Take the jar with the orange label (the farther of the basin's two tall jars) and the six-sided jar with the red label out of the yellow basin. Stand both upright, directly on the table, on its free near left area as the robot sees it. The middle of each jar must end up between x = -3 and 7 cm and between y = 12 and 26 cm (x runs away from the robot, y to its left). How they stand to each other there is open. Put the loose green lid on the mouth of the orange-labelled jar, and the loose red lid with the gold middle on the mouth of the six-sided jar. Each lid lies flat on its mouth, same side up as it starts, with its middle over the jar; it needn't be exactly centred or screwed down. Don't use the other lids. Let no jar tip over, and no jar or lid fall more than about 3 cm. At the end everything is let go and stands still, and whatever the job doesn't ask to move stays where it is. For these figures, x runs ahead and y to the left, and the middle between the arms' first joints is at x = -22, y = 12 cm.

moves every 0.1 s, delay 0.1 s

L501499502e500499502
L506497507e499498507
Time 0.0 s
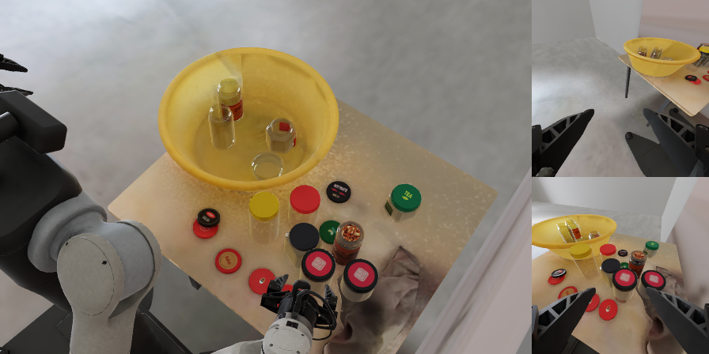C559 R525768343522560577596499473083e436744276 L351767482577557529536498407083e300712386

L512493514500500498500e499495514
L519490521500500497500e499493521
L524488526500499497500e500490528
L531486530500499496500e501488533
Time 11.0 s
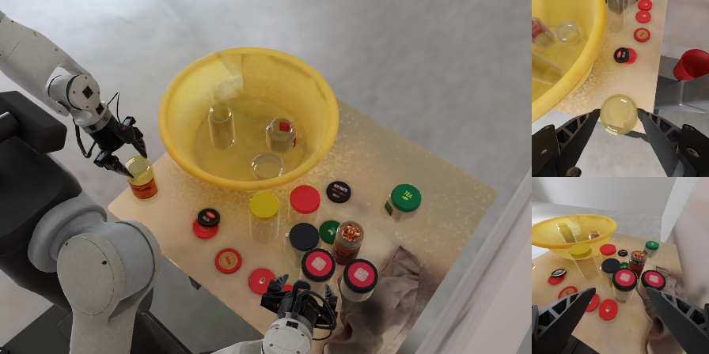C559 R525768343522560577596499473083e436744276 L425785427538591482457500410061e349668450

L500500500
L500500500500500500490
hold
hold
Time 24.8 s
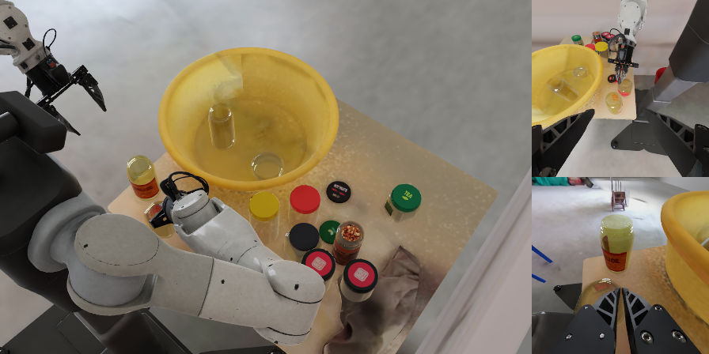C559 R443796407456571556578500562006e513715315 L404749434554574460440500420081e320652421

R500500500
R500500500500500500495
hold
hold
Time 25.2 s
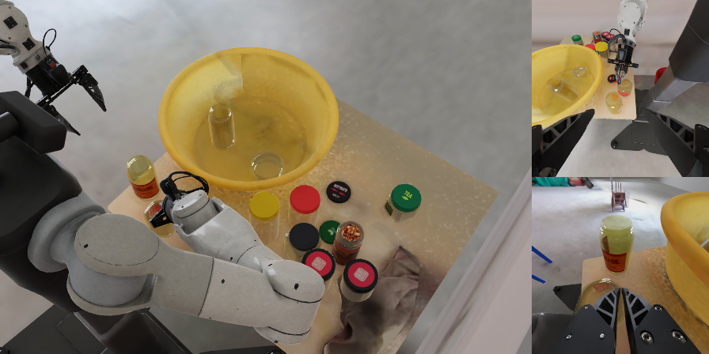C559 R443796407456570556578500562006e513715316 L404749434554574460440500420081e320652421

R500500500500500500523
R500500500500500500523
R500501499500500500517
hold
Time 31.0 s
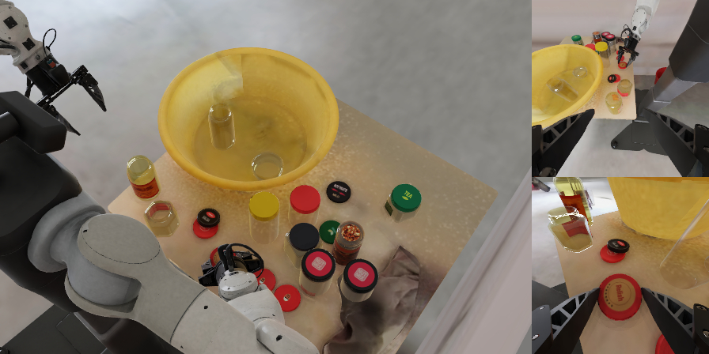C559 R477808375475570567594501534066e507701287 L404749434554574460440500420081e320652421

R464466528502482500490
R464466528502482500490
R463465529502482500490
R464466528502482500490
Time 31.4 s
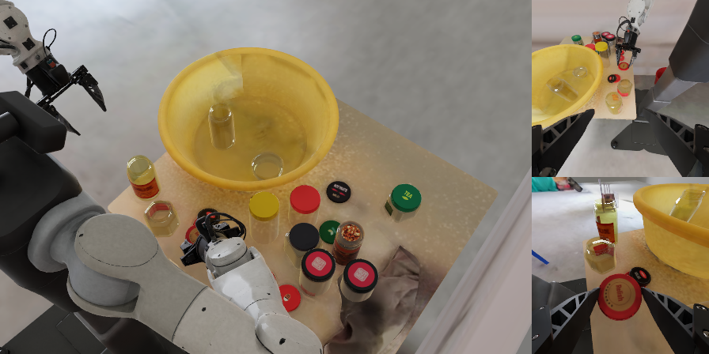C559 R463795385458569559583502556066e509700289 L404749434554574460440500420081e320652421

R479478518502489500490
R494491508502497499490
hold
R499498501
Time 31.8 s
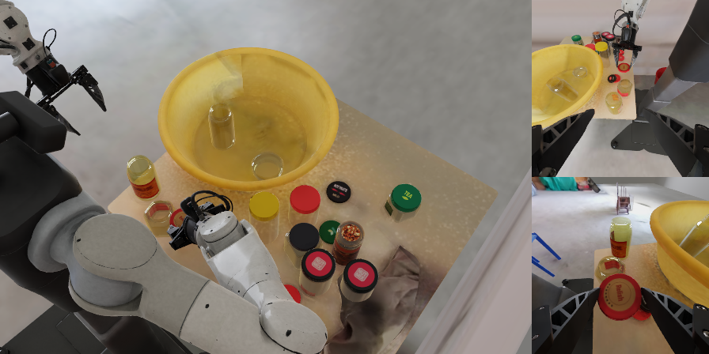C559 R456789390452568555575500566066e511702294 L404749434554574460440500420081e320652421

hold
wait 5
R494500506501500501490e503502507
R478500518502501503490e509507526
R462502527501501504490e514510549
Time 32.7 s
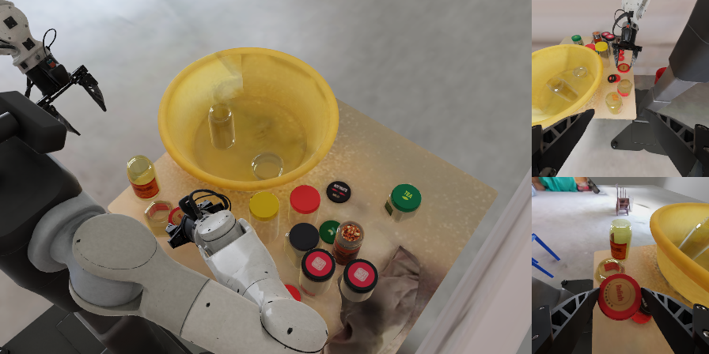C559 R453788393452567556576500565066e512702297 L404749434554574460440500420081e320652421

R458506525500500501490e514506562
R468511515498499497490e509500560
R482511505497499496490e504497541
R495507501499499497490e501497518
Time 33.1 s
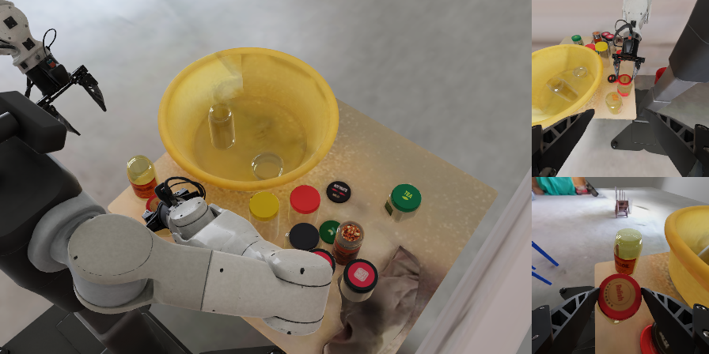C559 R439790401452567556577501564066e516704317 L404749434554574460440500420081e320652421

R500503500
hold
hold
hold
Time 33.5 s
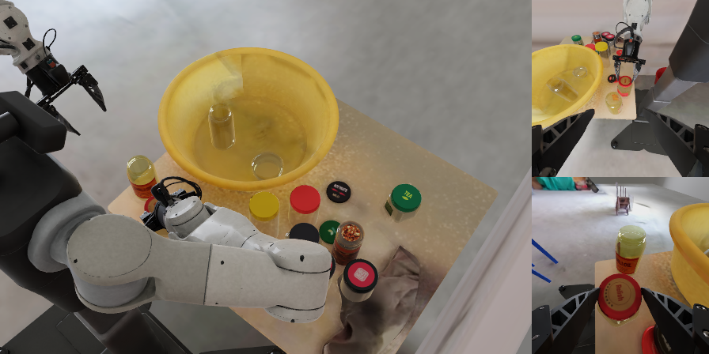C559 R439792401453568556576500565066e517704321 L404749434554574460440500420081e320652421

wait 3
R500503498
R501507497499500501490
R501509497
R500508498
R498505498500500500517
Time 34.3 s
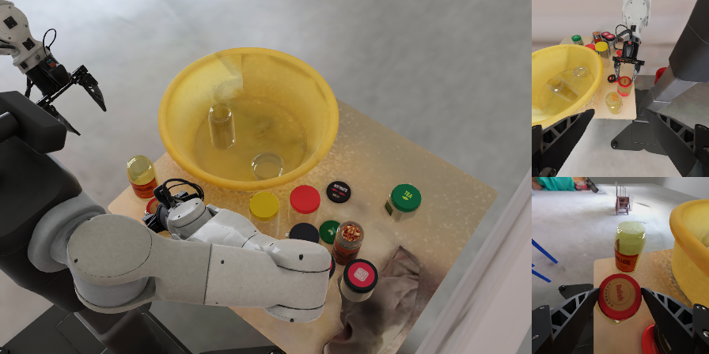C559 R440794401453568556576500565066e516704321 L404749434554574460440500420081e320652421

R499502499500500500517
R499501499500500500515
hold
hold
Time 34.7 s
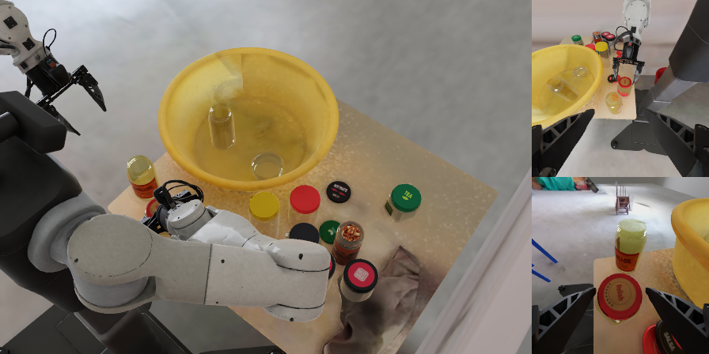C559 R439795401453568556576500565081e516704321 L404749434554574460440500420081e320652421

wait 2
R509479495499501499500
R518457492497501499500
R531448494496503497500
R540451498496504494500
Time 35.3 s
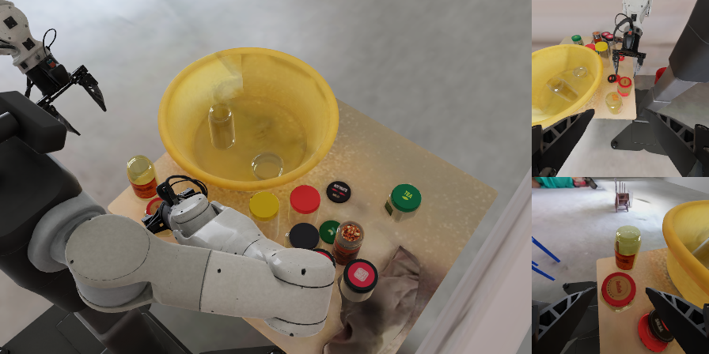C559 R444785398454572553577502564081e516699313 L404749434554574460440500420081e320652421

R543453498495505494460
R543453499495505494460
R544453498495505494460
R544453498495505494460
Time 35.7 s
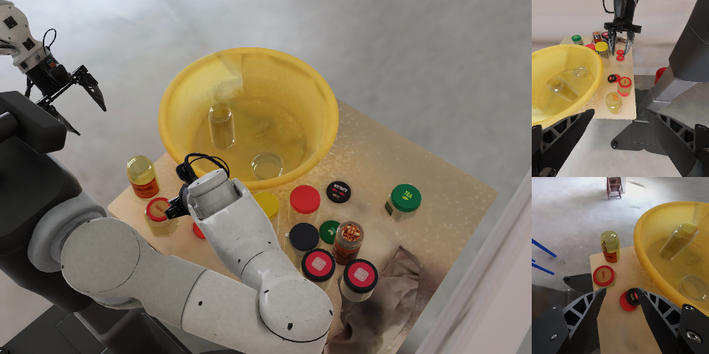C559 R461768395463580548581503558043e513690297 L404749434554574460440500420081e320652421

R526470501498503496463
R511488504501502498479
hold
hold
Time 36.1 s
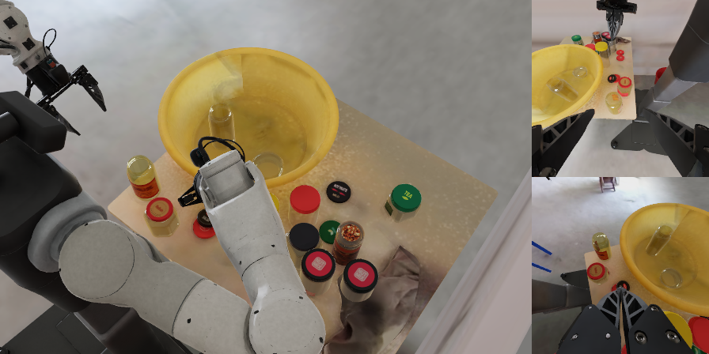C559 R470759395468583546583501555000e511688292 L404749434554574460440500420081e320652421

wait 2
R502500501e500500501
R509502505500500498500e502499504
R520505509499500497500e504499508
R530508513499500496500e505499512
R539510517499500495500e506499515
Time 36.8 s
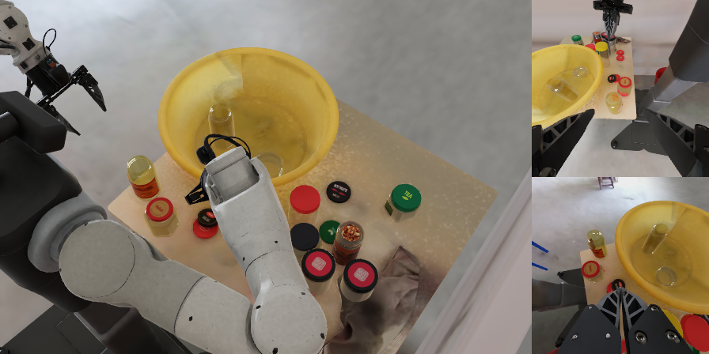C559 R475760397471584546583499555000e512688294 L404749434554574460440500420081e320652421

R546512519498500493500e507499519
R552514520497501493500e508500523
R555515521497501493500e508502525
R559516521496500492500e507504528
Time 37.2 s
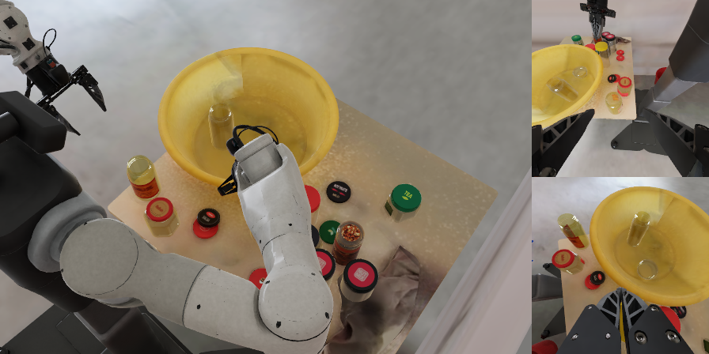C559 R494765404479588543583492556000e515688302 L404749434554574460440500420081e320652421

R560516520495500492500e507507531
R561517519494501493500e506509532
R559518516493502494500e504511533
R556520511492502494500e502514533
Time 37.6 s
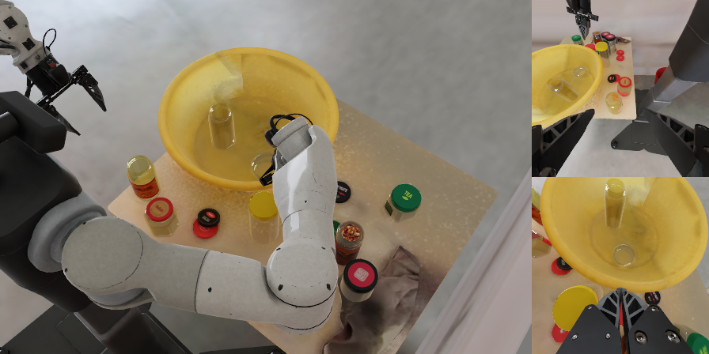C559 R519771412489593536581487557000e517691314 L404749434554574460440500420081e320652421

R551522507491502495500e501516532
R546524502490503497500e499518532
R541525497490504498500e497519530
R535527491489505499500e495520528
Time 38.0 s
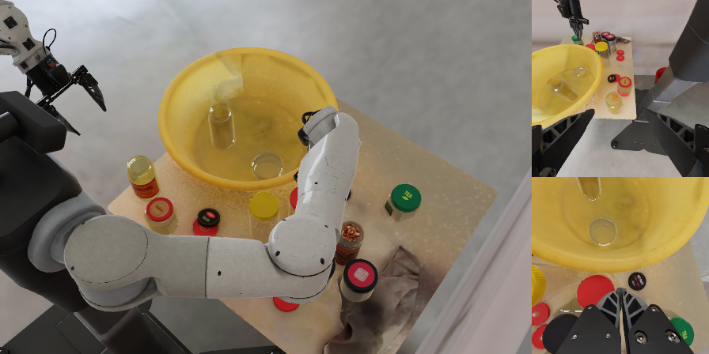C559 R539779414497597523582489557000e517697327 L404749434554574460440500420081e320652421

R527528486488505501500e494520526
R520528482488505502500e493519524
R515526480489506502500e492518520
R509525479490505503500e492517517
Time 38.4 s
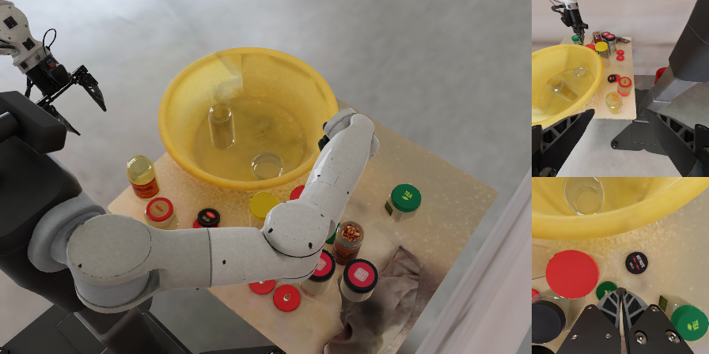C559 R549789408497600507585499552000e515704337 L404749434554574460440500420081e320652421

R504522480491504503500e492515515
R502519481492504503500e493513512
R500514486494503503500e494510509
R499509491496502502500e496506506
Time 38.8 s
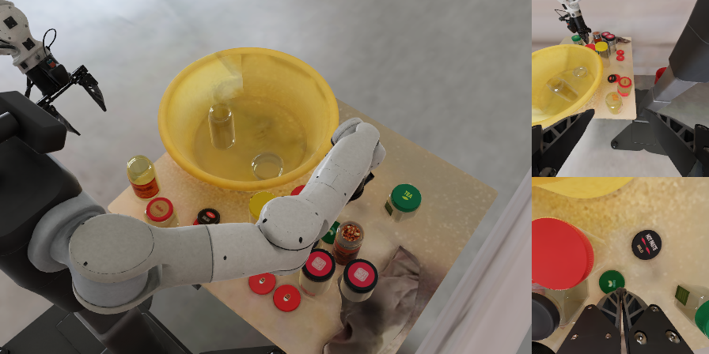C559 R551797400494600495588508547000e512709342 L404749434554574460440500420081e320652421

R499504497e498503502
hold
hold
hold
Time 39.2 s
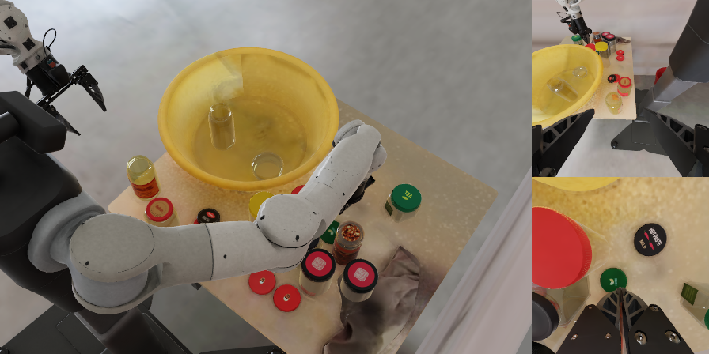C559 R552798399493599493589510545000e512711344 L404749434554574460440500420081e320652421

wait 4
R500501499
R500503499
R500504499
R500504500
R499504500
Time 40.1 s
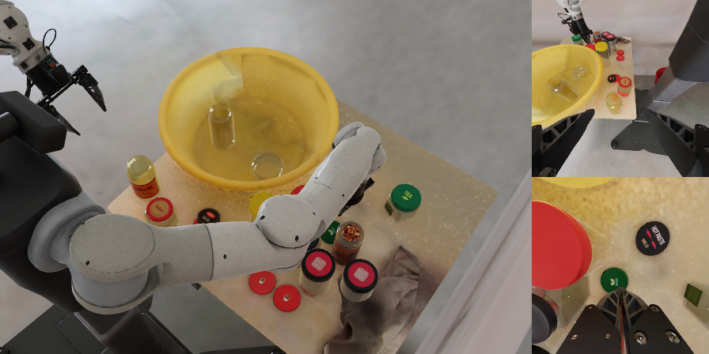C559 R551800398492599493588510546000e511711344 L404749434554574460440500420081e320652421

R499504500
R500504500
R500504500
R500504500
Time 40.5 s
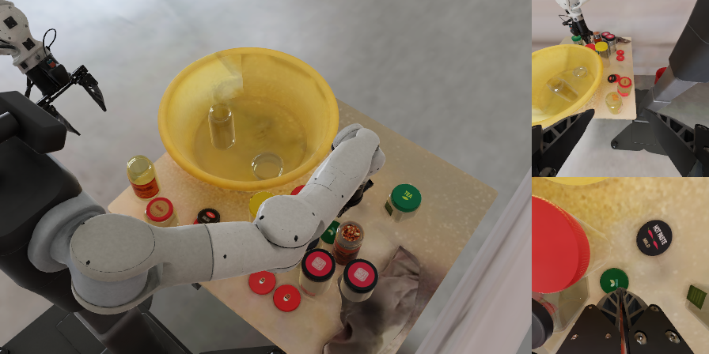C559 R551801398492599493588510546000e511712344 L404749434554574460440500420081e320652421

R499504500e501496501
R499503500e501496501
R503502499
R501502501
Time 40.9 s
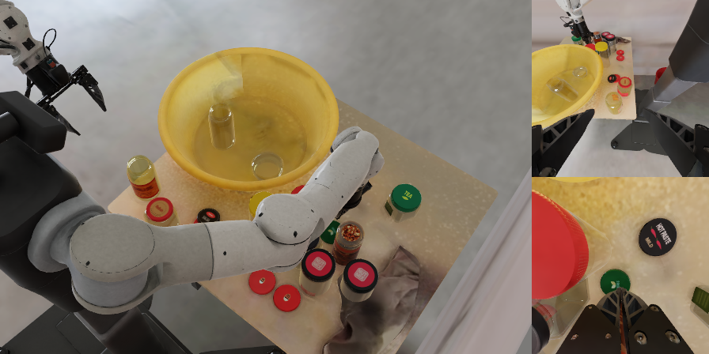C559 R550803398492599493588511545000e511712345 L404749434554574460440500420081e320652421

R501503500
R500504499
R500504499
R500504500
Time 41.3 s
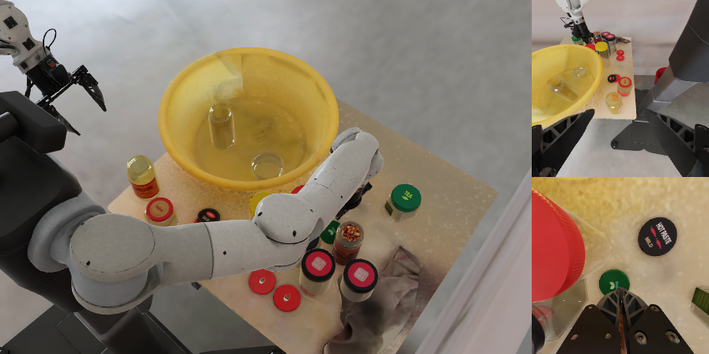C559 R551804398492599493588510546000e511712345 L404749434554574460440500420081e320652421

R500504500
R499504500
R500504500
R500504500
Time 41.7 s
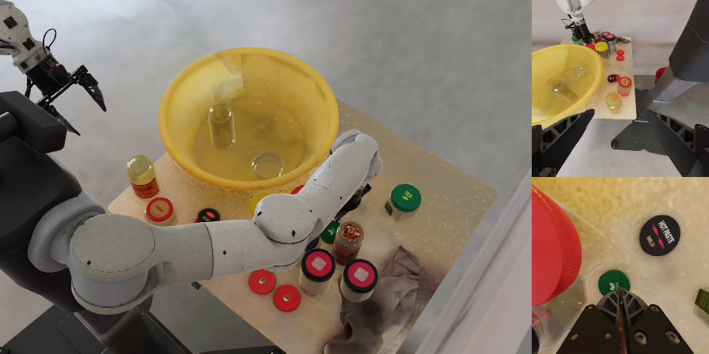C559 R550806398492599493588510546000e510713346 L404749434554574460440500420081e320652421

R500504500
R499504500
R499504500
R500504500
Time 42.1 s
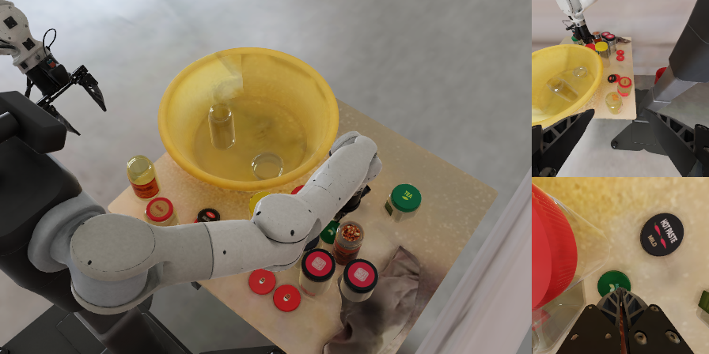C559 R550807398492599493588510546000e510714346 L404749434554574460440500420081e320652421

R500504500
R500504500
R500504500e501497501
R500504500e501497501
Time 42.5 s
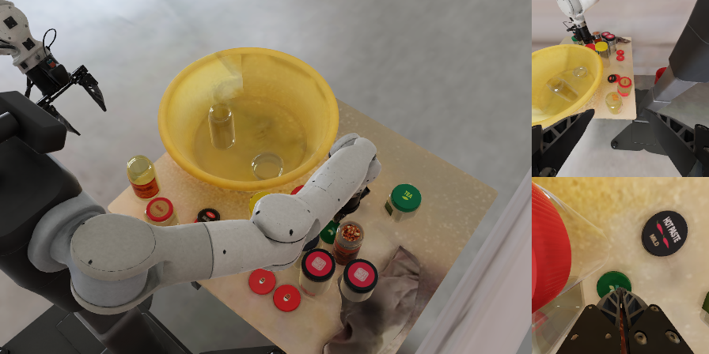C559 R550809397492599493588511546000e509714347 L404749434554574460440500420081e320652421

R503502499
R501502500
R500503500
R500504499
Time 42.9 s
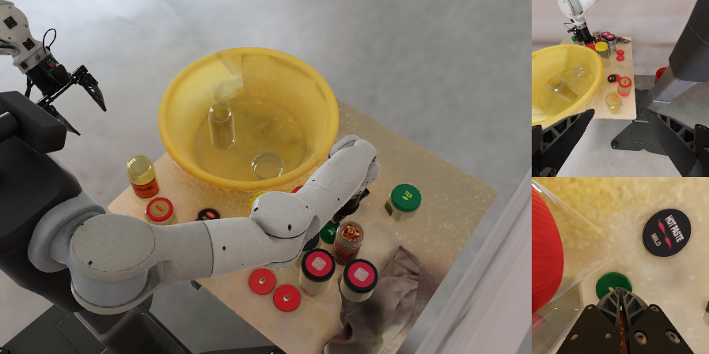C559 R550810397492599493588510546000e509714348 L404749434554574460440500420081e320652421

R500504500
R500504500
R500504500
R500504500
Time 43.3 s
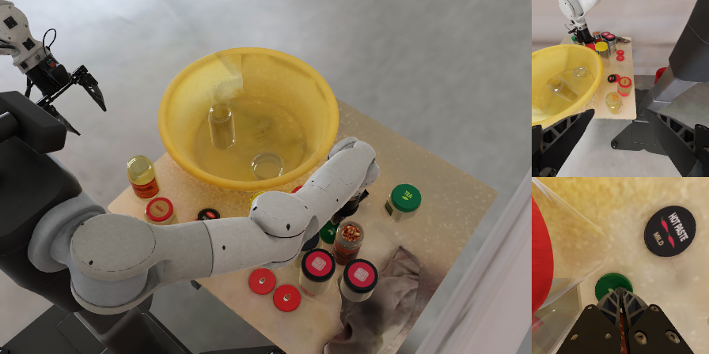C559 R550812397492599493588510546000e509715348 L404749434554574460440500420081e320652421

R500504500
R500503500
R500502500
R500503501
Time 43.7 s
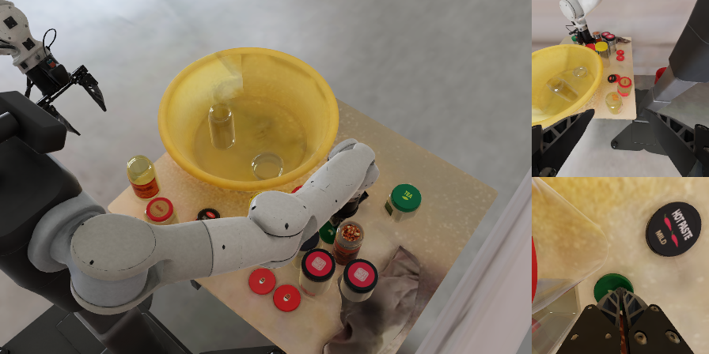C559 R550813397492599493588510546000e508716349 L404749434554574460440500420081e320652421

R500504501
R500504500
R500503500
R500500500
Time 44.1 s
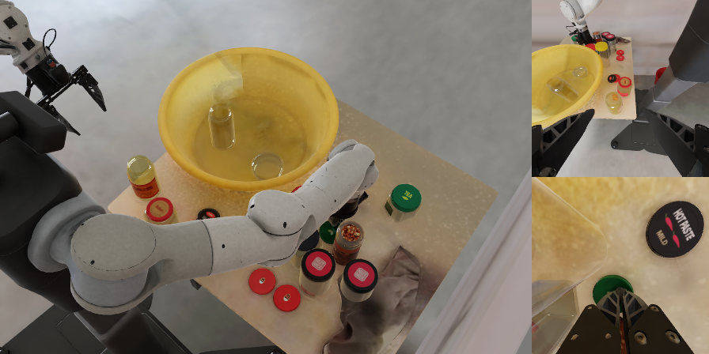C559 R550814397492599493588510546000e508716349 L404749434554574460440500420081e320652421

hold
R500499500
hold
hold
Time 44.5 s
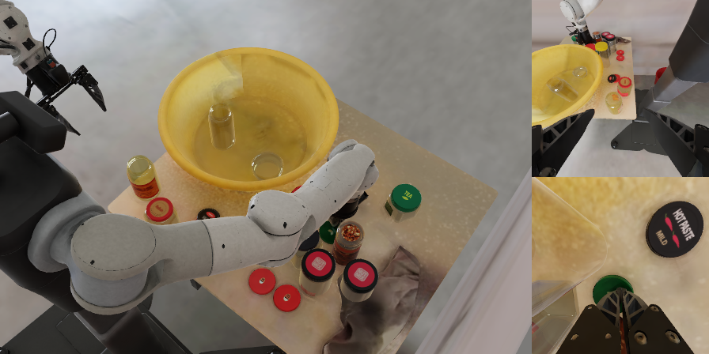C559 R550814397492599493588510546000e508716349 L404749434554574460440500420081e320652421

R502500502501499499500
R504500504501498498500
R505500505501497497500
R506500506501497497500
R505500505502498497500
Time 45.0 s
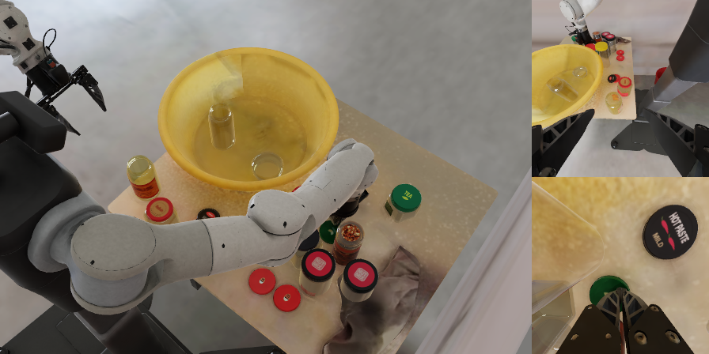C559 R551814398495600494587508548000e508716350 L404749434554574460440500420081e320652421

R505500505502498498500
R503500503501498498500
R503500503
R503500503501498498500
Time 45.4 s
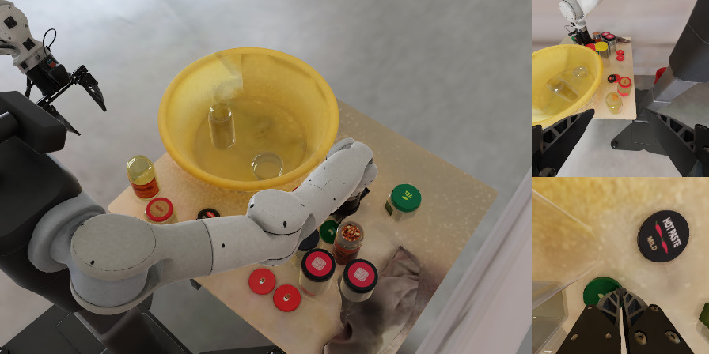C559 R553814400498600495586504550000e507716350 L404749434554574460440500420081e320652421

R504500503
R503500503501498498500
R503500503
R502500502
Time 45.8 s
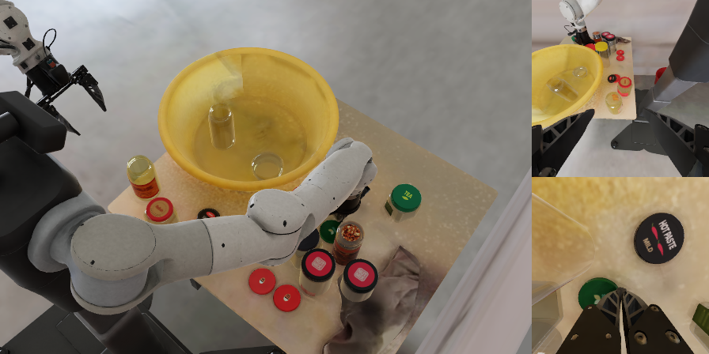C559 R554814401500600497585502552000e507716350 L404749434554574460440500420081e320652421

R503500503501499499500
R503500503501498498500
R503500503
R503502503501498498500
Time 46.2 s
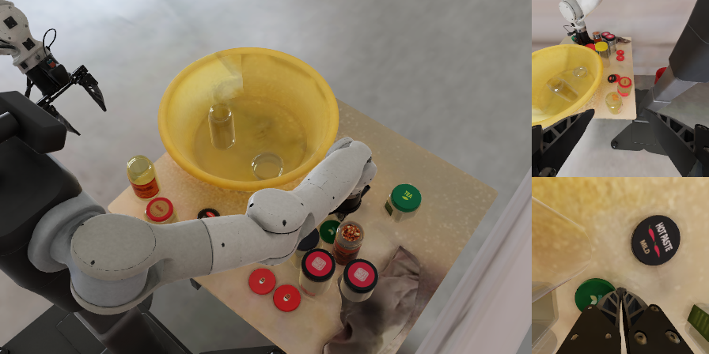C559 R555814402501600498584500554000e507716350 L404749434554574460440500420081e320652421

R504502503
R502503501
R501502500
R501503499
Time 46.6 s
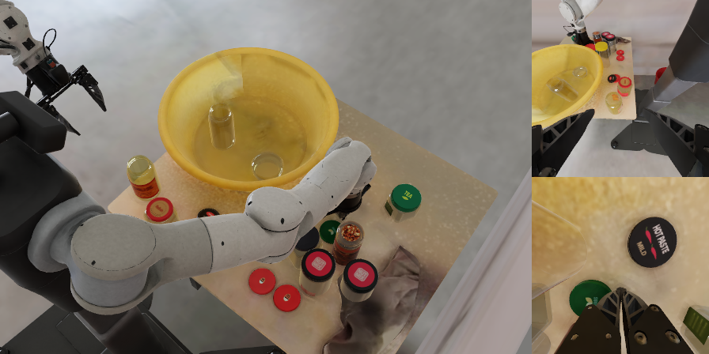C559 R555815403503600499584498555000e506717351 L404749434554574460440500420081e320652421

R501504499
R501505500e502499496
R500500500
R500500500
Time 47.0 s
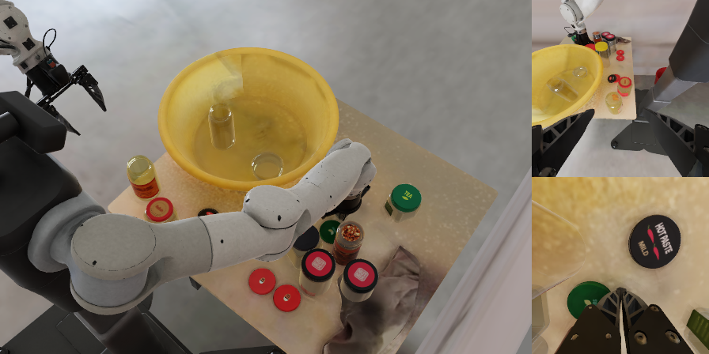C559 R555816403503600498584499555000e506717353 L404749434554574460440500420081e320652421

hold
hold
hold
hold
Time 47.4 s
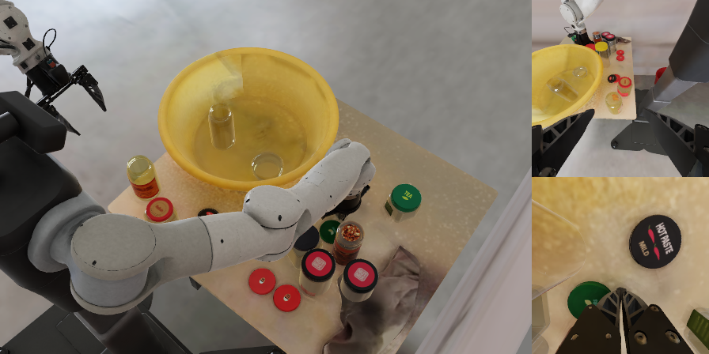C559 R555816403503600498584498555000e506717352 L404749434554574460440500420081e320652421

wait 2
R500499500
R500497500
R501496500
R501495501
R501494501
R501494500
